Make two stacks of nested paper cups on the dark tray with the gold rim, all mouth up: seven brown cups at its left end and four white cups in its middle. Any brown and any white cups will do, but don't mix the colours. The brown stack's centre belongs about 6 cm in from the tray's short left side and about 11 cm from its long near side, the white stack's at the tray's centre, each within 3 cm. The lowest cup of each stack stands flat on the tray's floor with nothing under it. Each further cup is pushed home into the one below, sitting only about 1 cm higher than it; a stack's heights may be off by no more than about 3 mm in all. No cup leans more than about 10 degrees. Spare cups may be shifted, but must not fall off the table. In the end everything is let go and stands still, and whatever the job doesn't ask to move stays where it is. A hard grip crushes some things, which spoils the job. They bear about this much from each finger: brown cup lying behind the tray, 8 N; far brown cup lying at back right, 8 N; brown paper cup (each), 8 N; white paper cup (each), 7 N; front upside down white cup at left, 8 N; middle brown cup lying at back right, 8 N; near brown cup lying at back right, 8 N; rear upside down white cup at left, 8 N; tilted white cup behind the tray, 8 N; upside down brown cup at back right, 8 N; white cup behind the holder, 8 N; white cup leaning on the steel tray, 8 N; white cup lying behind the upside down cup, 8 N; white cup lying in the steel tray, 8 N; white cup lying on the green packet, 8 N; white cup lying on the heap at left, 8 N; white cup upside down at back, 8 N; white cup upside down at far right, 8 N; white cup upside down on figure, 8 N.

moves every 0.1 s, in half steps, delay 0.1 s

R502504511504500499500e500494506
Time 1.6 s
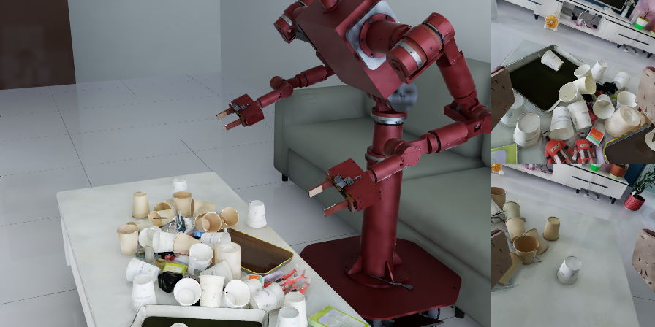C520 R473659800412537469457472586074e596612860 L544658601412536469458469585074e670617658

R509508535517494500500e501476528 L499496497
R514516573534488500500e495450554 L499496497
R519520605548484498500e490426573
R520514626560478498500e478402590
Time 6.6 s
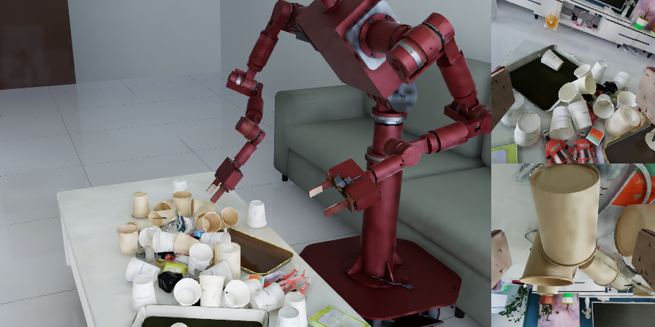C520 R463720756438577488522502402074e506632829 L544658601412535469458469585074e670617658

hold
R494508500
R487518500
R487522500
R487522500501498498500
R487522500
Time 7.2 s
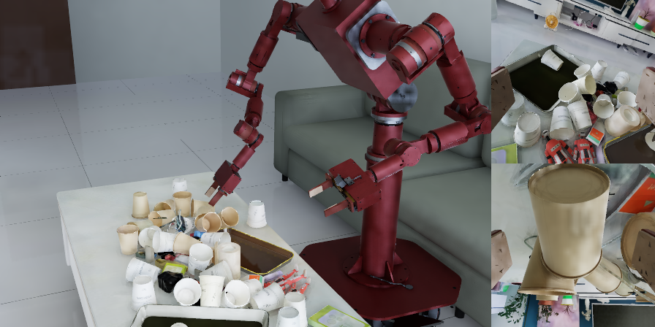C520 R462724756438578488522503403074e506633828 L544658601412535469458469585074e670617658

R487520500
R487522500
R488522498501500498500
R486520497
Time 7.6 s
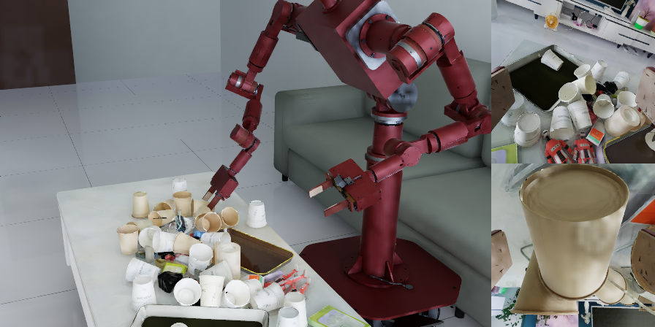C520 R459729757439578488523503403074e506633826 L544658601412535469458469585074e670617658

R484518496
R486516497
R489514496
R493510495
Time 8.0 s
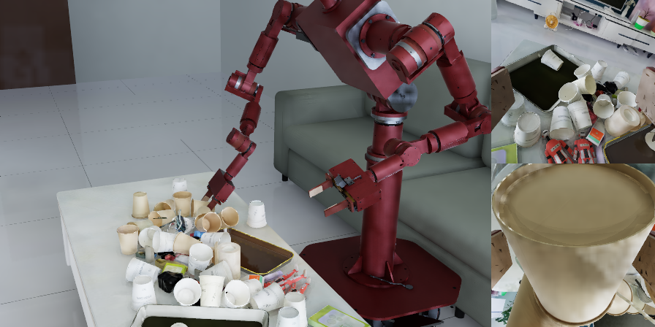C520 R456733756439579488522503403074e506633823 L544658601412535469458469585074e670617658

R494508498
R496504499500500500495
R500500500500500500495
R501500498500500500495
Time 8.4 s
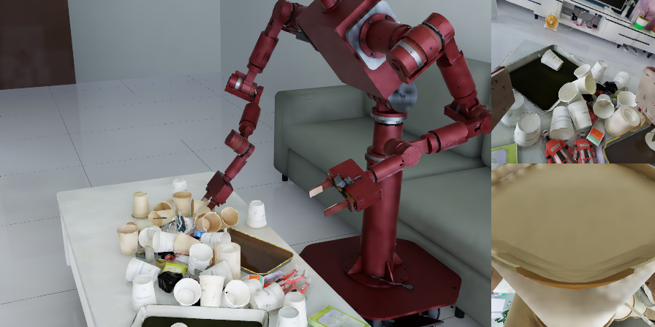C520 R455734756439579488522503403071e506633821 L544658601412535469458469585074e670617658

R500500500500500500495
R500500500498498499495
R500500500500498500495
R500500500500500500495
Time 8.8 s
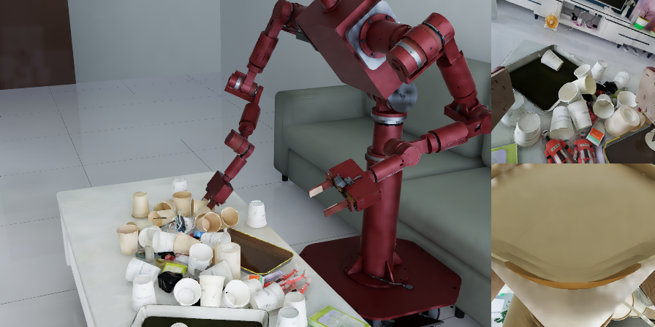C520 R455734756439579488523502403064e506633821 L544658601412535469458469585074e670617658

R501500498500500500495
R500500500500500500495
R500500500500500500495
R500496500500500500509
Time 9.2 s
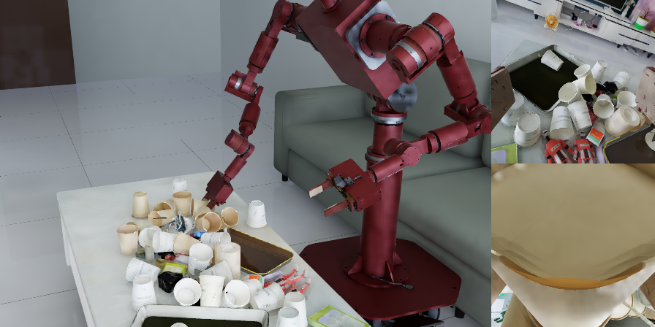C520 R455734755439579488523502403063e506633821 L544658601412535469458469585074e670617658

R502490501
R502484501
R502482501
R502478501
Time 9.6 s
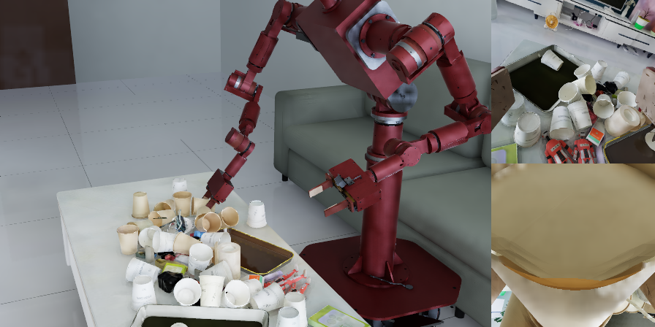C520 R455732755439579488523502403063e505633823 L544658601412535469458469585074e670617658

R501476503
R503476503
R503474503
R501474503
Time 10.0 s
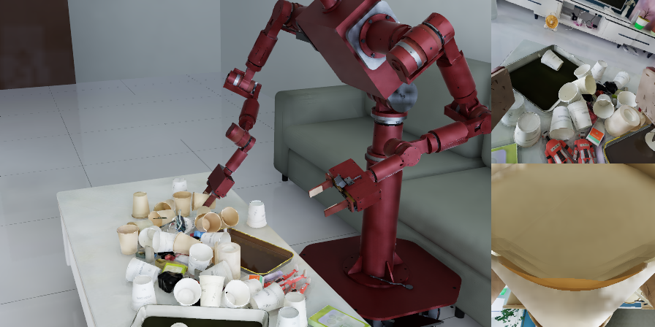C520 R456727756439579488523502403063e504632826 L544658601412535469458469585074e670617658

R499476502
R499474502
R500474500
R498474499
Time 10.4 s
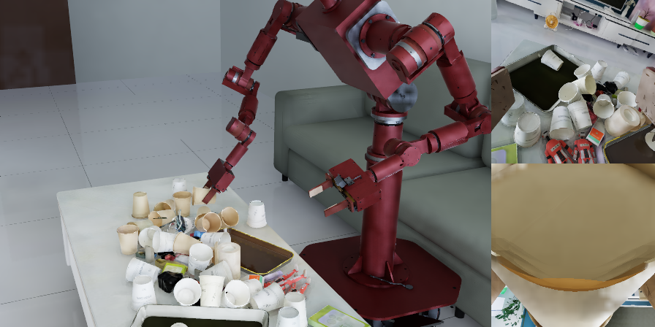C520 R456721756439579488523502403063e502630828 L544658601412535469458469585074e670617658

R497476501
R499476502
R499474502
R500486500
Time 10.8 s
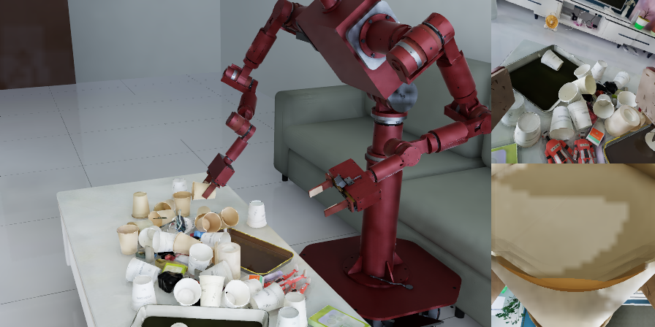C520 R456716756439579488523502403063e500629830 L544658601412535469458469585074e670617658

hold
hold
hold
R495496490497498501500e499500497
R486486461491490507500e498500493
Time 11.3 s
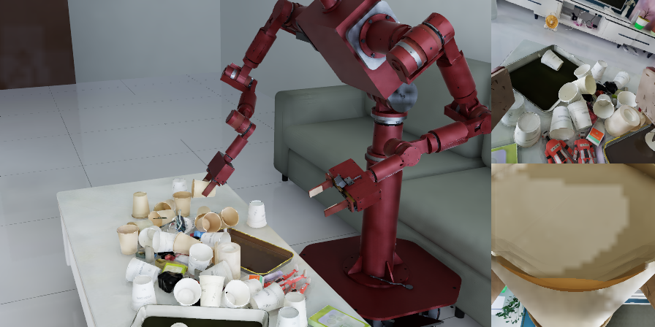C520 R456714755439578487523502403063e500628830 L544658601412535469458469585074e670617658

R479470422484480515500e499502485
R478452386477470523500e498504476
R485436359473462528500e498504470
R500422341472452530500e498504465
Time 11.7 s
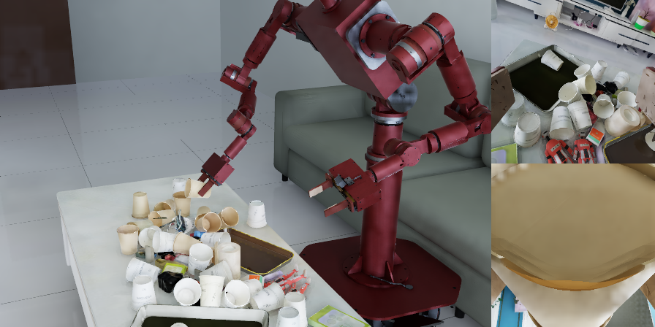C520 R452706736434567466540493409063e499629827 L544658601412535469458469585074e670617658

R523412332472446530500e498502465
R546408334472442530500e499502461
R569410344476440532500e499502461
R587420366481440529500e498500463
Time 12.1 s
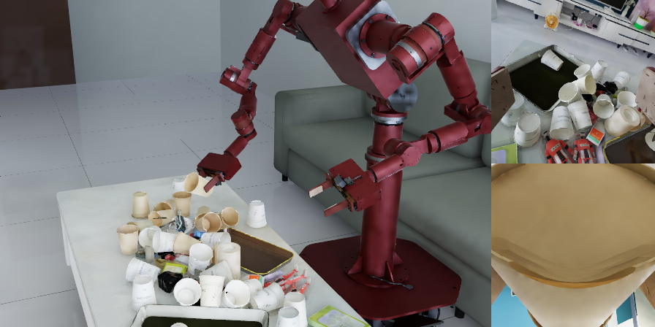C520 R458688701444541428575491435063e499629819 L544658601412535469458469585074e670617658

R599434385486442527500e498500465
R595450413491450524500e499500468
R588464434495458519500e499500474
R564478457497470514500e501500481
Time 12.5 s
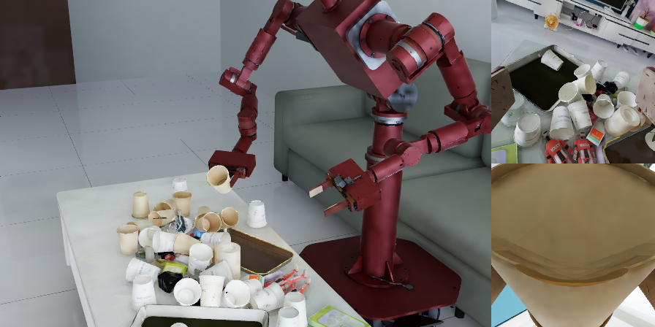C520 R478675678471525408596502471063e499629813 L544658601412535469458469585074e670617658

R538488478497482508500e500500487
R514496490499492504500e499500496
hold
hold
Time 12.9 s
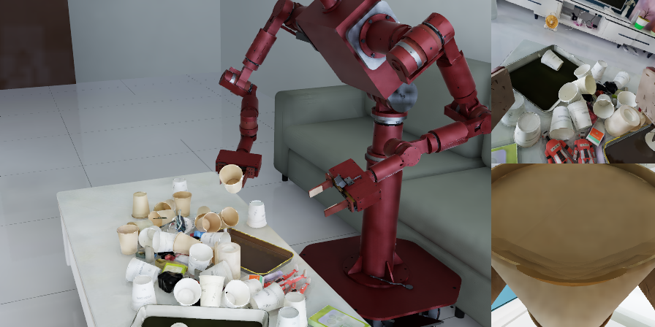C520 R486673674481522404598508483063e499629810 L544658601412535469458469585074e670617658

hold
hold
L483502513506502502500e494510494
L435506549516512508500e473534475
L385510594529524513500e445560452
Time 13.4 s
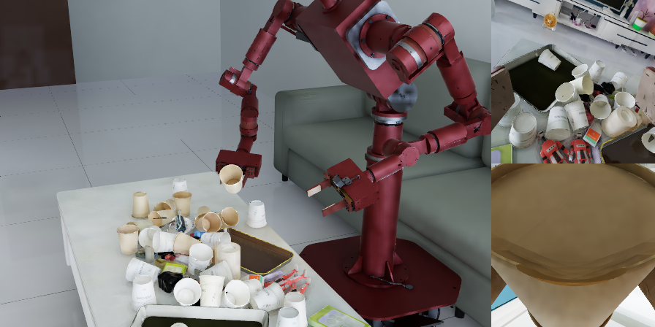C520 R486673674481522404598508483063e499629810 L540659604411535472460466585074e667620656

L352506638538534514500e420576433
L344500667538544512500e400578419
L359500683535550504500e385570412
L393502676527550497500e384554415
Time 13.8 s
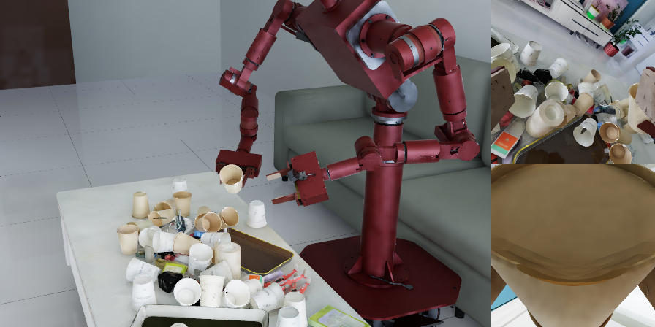C520 R486673674481522404598508483063e499629810 L510661635405531508487440579074e651634642

L426508650515546493500e393536425
L456512610508536490500e413522441
L477510562503522492500e447510464
L491502518501508498500e479504486
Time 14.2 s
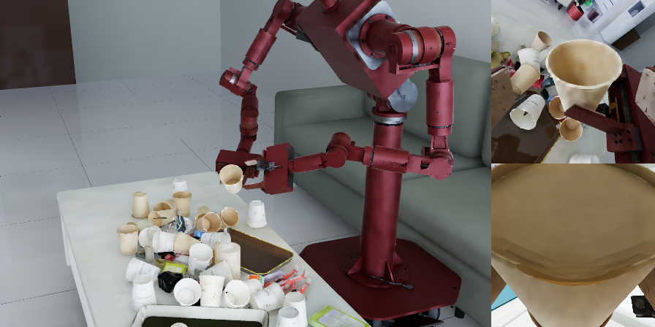C520 R486673674481522404598508483063e499629810 L496663664414533539507432573074e631641628

hold
hold
hold
hold
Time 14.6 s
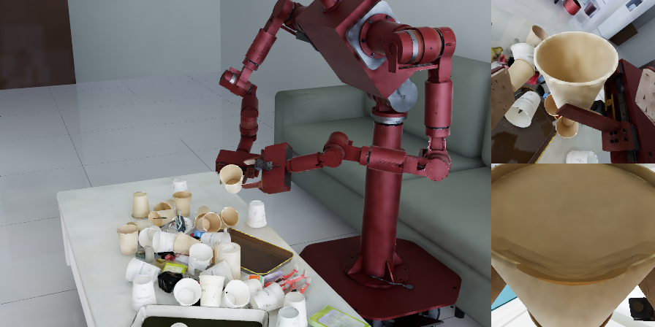C520 R486673674481522404598508483063e499629810 L495663666415534541508431572074e627642626

L475508510e474506508
L431520526498502499500e426512516
L423516530496504499500e418512515
L458502515e455504507
R504498499 L492500504
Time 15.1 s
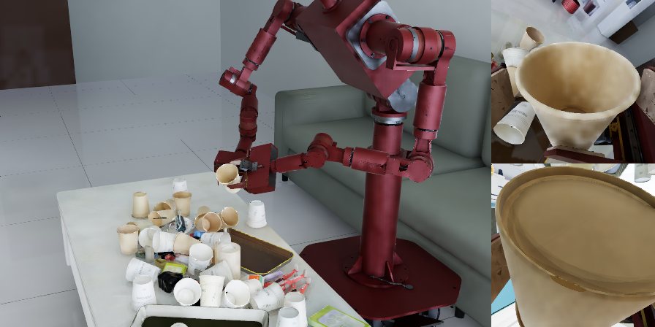C520 R485673674480523405598507482063e499629810 L484665670416534542509432573074e617644629

L500500500
hold
hold
L500500500500500500495
L500500500500500500495
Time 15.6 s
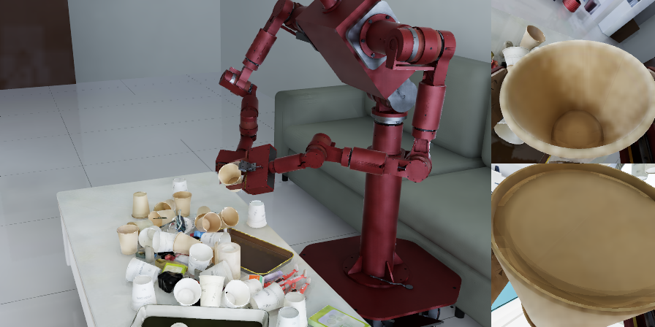C520 R485673674481522404598507482063e499629810 L484666671416535542509433573073e616644629

L500500500500500500495
L500500500500500500495
hold
L500500500500500500509
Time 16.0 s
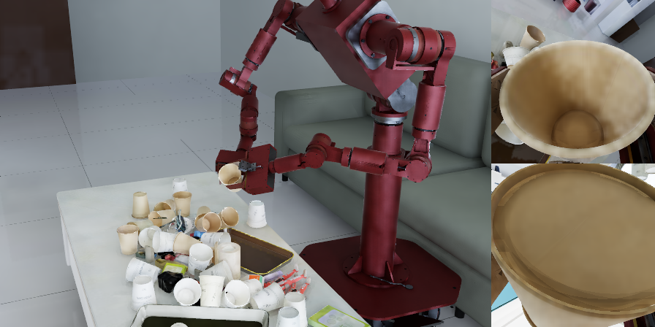C520 R485673674481522404598507482063e499629810 L484666671416535542509433573071e616644629

hold
hold
hold
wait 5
R500500500500500500514
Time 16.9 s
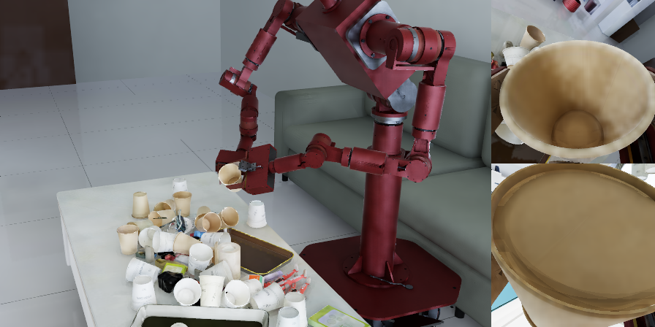C520 R485673674481522404598507482063e499629810 L484666671416535542509433573071e616644629

R500500500500500500511
hold
hold
hold
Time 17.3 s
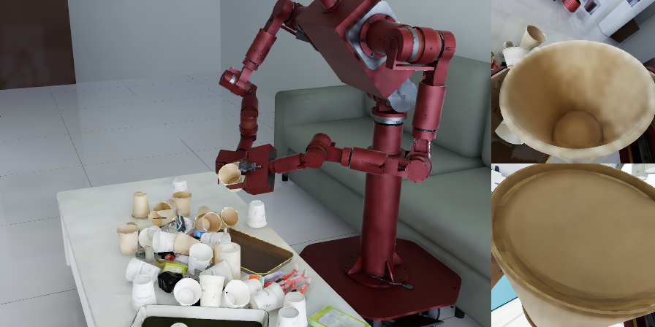C520 R485673674481522404598507482074e499629812 L484666671416535542509433573071e616644629

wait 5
R501498515e495498515
R504490553e489492553
R512484596e485486595
R520476616e485476612
R522478608e490472603
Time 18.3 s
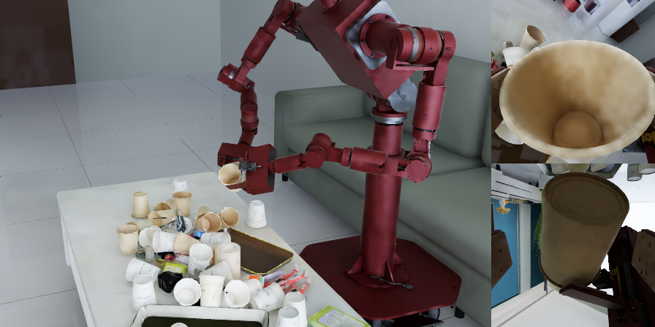C520 R488669687482522404598508483074e496627823 L484666671416535542509433573071e616644629

R518484574e496478571
R506494530e499490527
R500500506
hold
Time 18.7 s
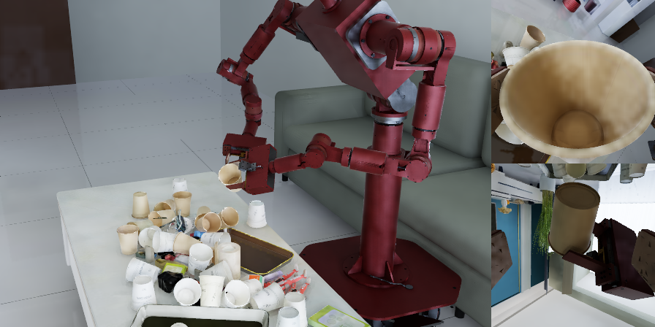C520 R491666700482522404598508483074e495623836 L484666671416535542509433573071e616644629

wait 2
R502496494497502497500e504504495
R509482482491510488500e517518487
R516466468485520477500e536532477
R519452458477528464500e555546465
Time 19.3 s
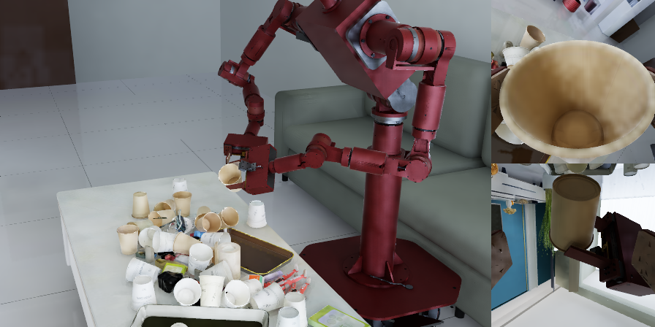C520 R491664698477519405597501477074e499626834 L484666671416535542509433573071e616644629

R518440456470536453500e576554455
R509438465467544443500e591556448
R499442478464554434500e610554442
R492454499465560428500e625546437
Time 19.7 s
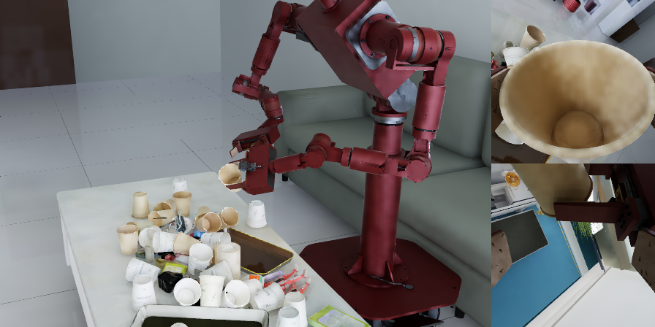C520 R494651690454511412579459454074e515637825 L484666671416535542509433573071e616644629

R488472521466564424500e633534438
R487498546468570418500e642520437
R496522564471572417500e642506437
R507542579474572420500e636490441
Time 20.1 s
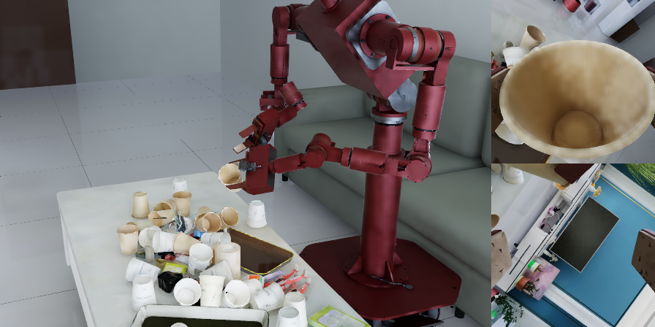C520 R491648697426528439513417446074e543643811 L484666671416535542509433573071e616644629

R522552585480568427500e622480446
R537556586485564431500e608472450
R548554579488558438500e591468454
R551546565494546451500e571470464
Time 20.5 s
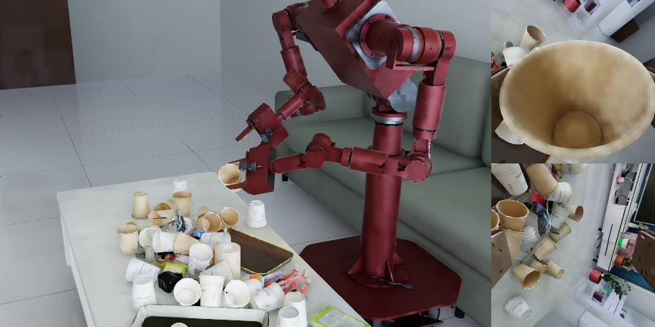C520 R496659715427562471445422471074e568639800 L484666671416535542509433573071e616644629

R542534547496534464500e551474472
R527518527497522480500e530484483
R511506510501508492500e509494493
hold
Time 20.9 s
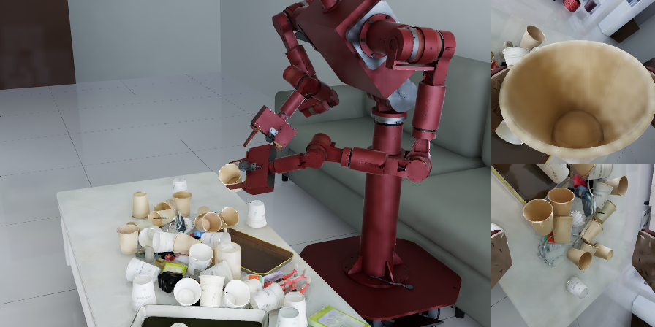C520 R504665723438577484424436488074e578635795 L484666671416535542509433573071e616644629

hold
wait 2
R494506498e500500500
R480524491501500504500e497500497
R463550484502502507500e495500490
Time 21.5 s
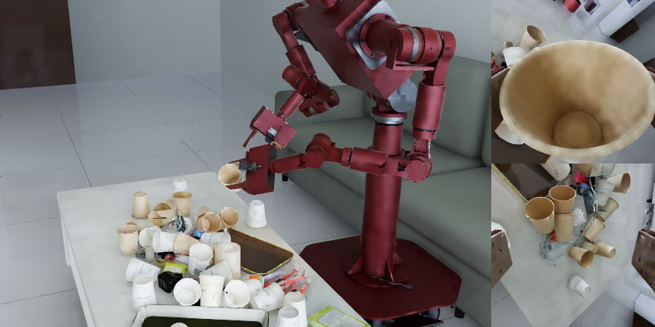C520 R503666723438577485424437488074e578634794 L484666671416535542509433573071e616644629

R451572482504502506500e493498483
R447592483504500506500e493498478
R451610489e492498480
R462620495e489498477
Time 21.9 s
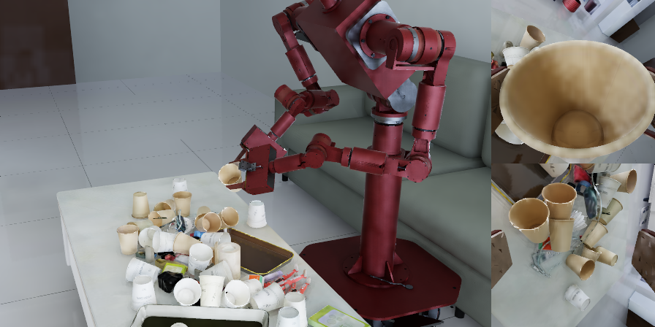C520 R493684720435575487426434487074e577634791 L484666671416535542509433573071e616644629

R474622497501498498500e489498477
R487612500498498495500e489498479
R498600506496500492500e489500483
R502574505496500494500e492500487
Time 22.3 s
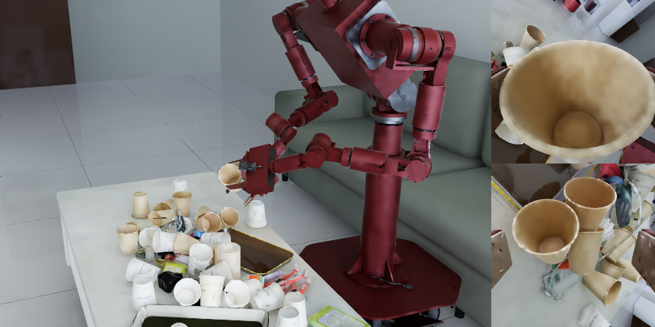C520 R488709720437576486425435487074e575634786 L484666671416535542509433573071e616644629

R504544501e496500492
R504516501e499500497
hold
hold
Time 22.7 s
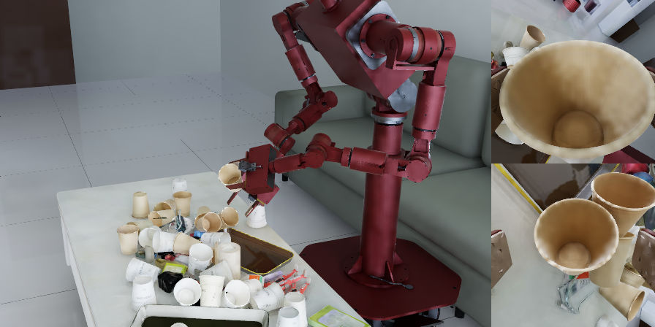C520 R489717720438577485424437488074e574634785 L484666671416535542509433573071e616644629

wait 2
L501510492495498502500e505500504
L500540470483494507500e515500516
L506578447468490512500e529500532
L524606439455490513500e539498544
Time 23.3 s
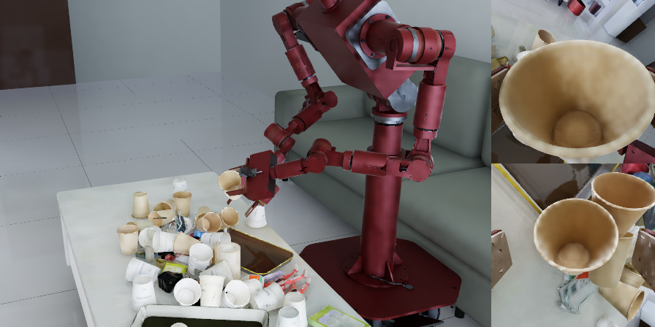C520 R489717720438577485424437488074e574634785 L484672665414536536509441580071e619644631

L550626446445494512500e547494551
L574630467442500509500e548490556
L591622490445506505500e549488554
L596608511452512502500e542486547
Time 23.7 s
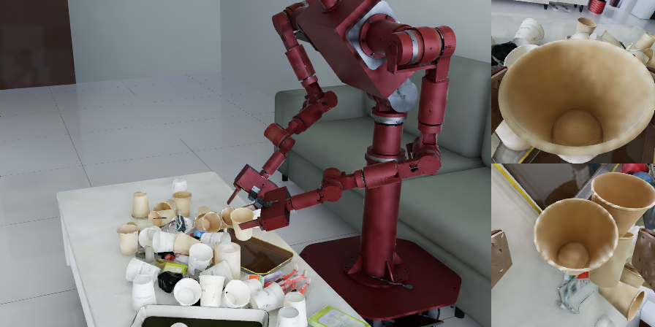C520 R489717720438577485424437488074e574634785 L496699656410539519512480597071e628642642

L584580522466512500500e532488539
L555546520478510503500e520492526
L520516509493504502500e507496509
L503502503
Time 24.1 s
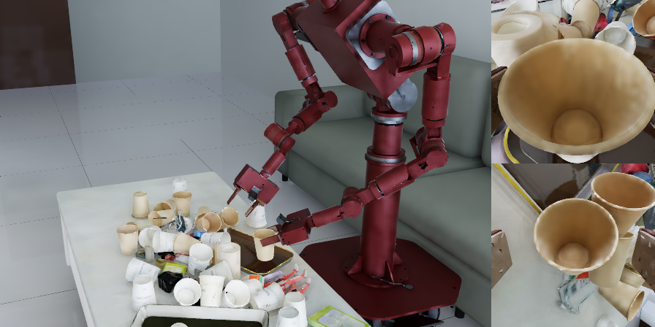C520 R489717720438577485424437488074e574634785 L511713659411542516519502598071e634640649

hold
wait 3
L497510501501498503500
L496522505502498505500
L494522506504500506500
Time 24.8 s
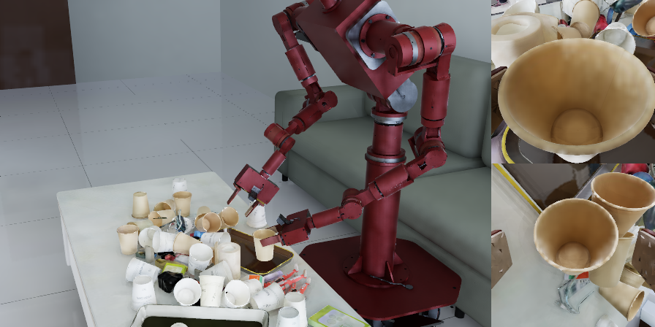C520 R489717720438577485424437488074e574634785 L511715659410541516518502598071e633640649

L494520504502500505500
L497512501
L497510501
L497512501
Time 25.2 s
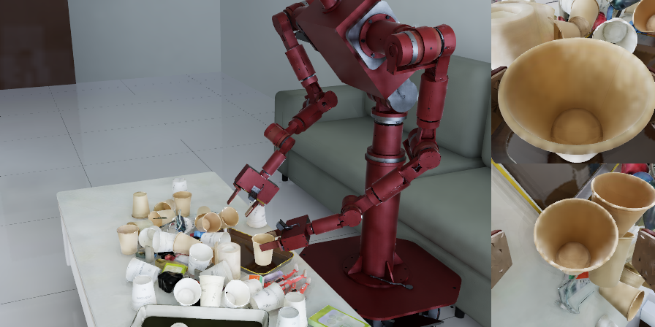C520 R489717720438577485424437488074e574634785 L510719660409538516518501598071e629641649

L500510500
L500508500
L500504500502500501514
Le500502489
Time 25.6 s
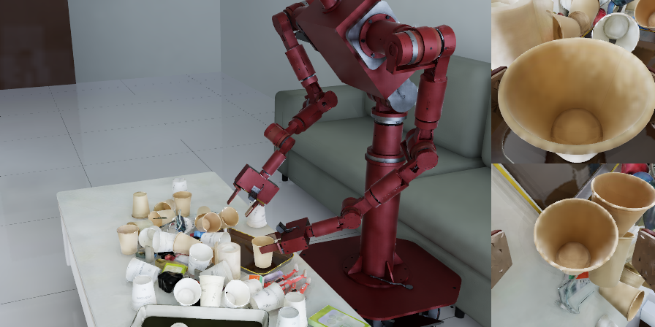C520 R489717720438577485424437488074e574634785 L510720660409538516518501598072e627642649

hold
hold
hold
hold
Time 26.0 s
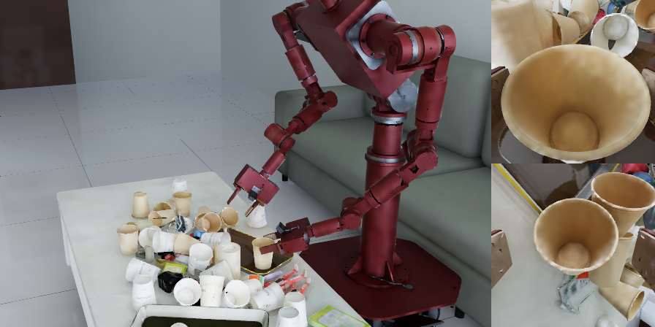C520 R489717720438577485424437488074e574634785 L510721661409538517518500598073e627642648

L502498501
L504496499
L507492498
L511486498
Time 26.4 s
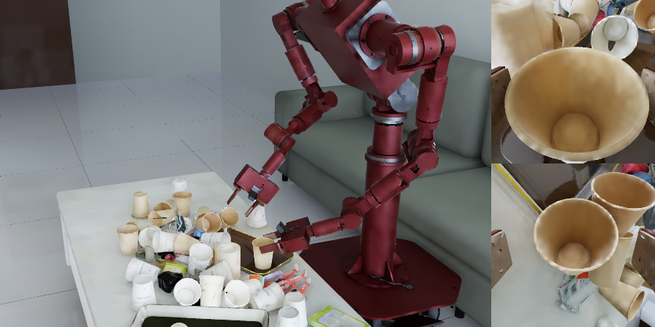C520 R489717720438577485424437488074e574634785 L510720660409537517518500598073e628642648

L513480498
L513478498
L513480498
L516480497
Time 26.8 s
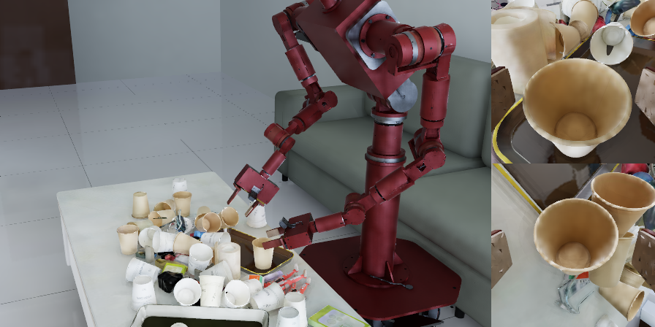C520 R489717720438577485424437488074e574634785 L512716660409537516518501598073e633640648

L509488499
hold
hold
hold
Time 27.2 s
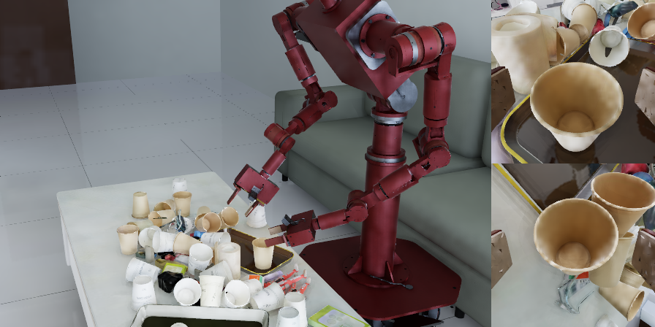C520 R489717720438577485424437488074e574634785 L514714659409538516518500598073e635640647

L489496490496502501500e495502492
L459486460483506500500e479510475
L421470418468508501500e459516453
L395452385457508501500e441518434
L384432362451506501500e432516424
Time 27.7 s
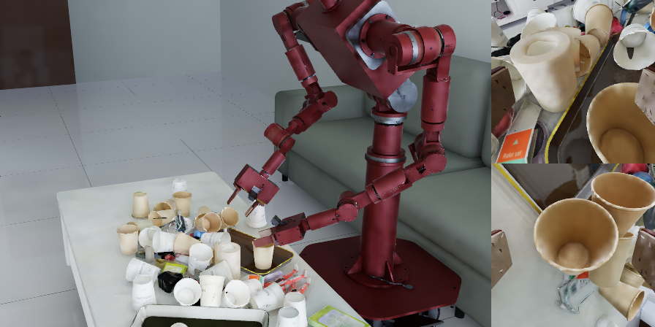C520 R489717720438577485424437488074e574634785 L503710647410540514523517596073e630642641

L389416355451502501500e432510424
L401408362457498501500e434504429
L425416385461498503500e448498443
L456444429476498502500e468498465
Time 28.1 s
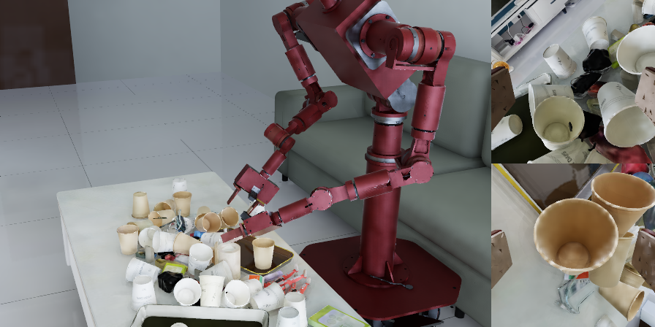C520 R489717720438577485424437488074e574634785 L481693618410543500523549584073e617644626

L484478473492498499500e488498487
L498496495
hold
hold
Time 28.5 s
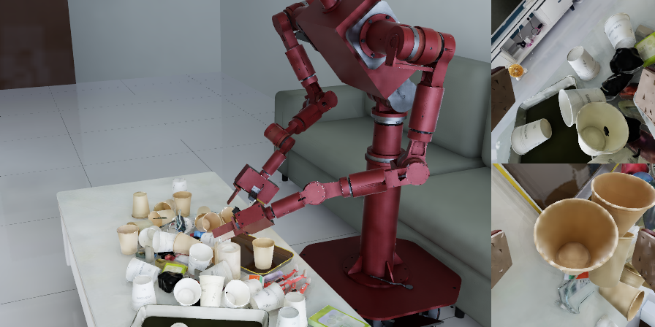C520 R489717720438577485424437488074e574634785 L477688612410543497523555581073e612643622

hold
L502534501493500489500e488500498
L509600493481502463500e461496486
L523636472469500446500e442494477
L524598464473498456500e452494480
L512538479487498483500e479496492
